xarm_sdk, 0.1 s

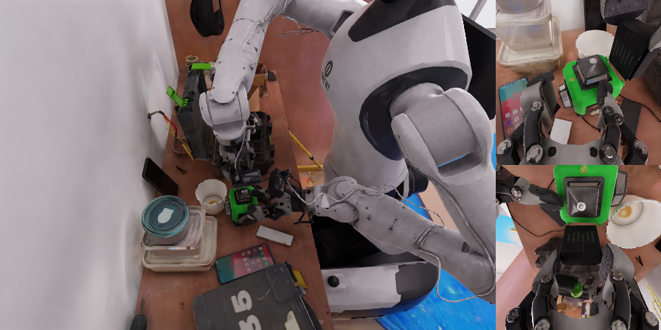R 350 70 160, -11 -1 -99, 98 14 -11, 54. L 314 149 113, 94 -21 -28, -22 -98 -1, 53. Camera 357 592 790, -4 -65 -76, -100 6 0
right.set_servo_cartesian([349.9, 70.2, 159.6, -173.4, -0.1, 98.1])
right.set_gripper_position(382)
left.set_servo_cartesian([313.6, 149.0, 112.8, -178.9, -73.7, -13.5])
left.set_gripper_position(376)

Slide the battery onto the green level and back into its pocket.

right.set_servo_cartesian([351.0, 70.1, 157.8, -173.6, -0.2, 97.8])
right.set_gripper_position(308)
left.set_servo_cartesian([311.9, 148.9, 107.0, -179.6, -72.6, -12.9])
left.set_gripper_position(372)
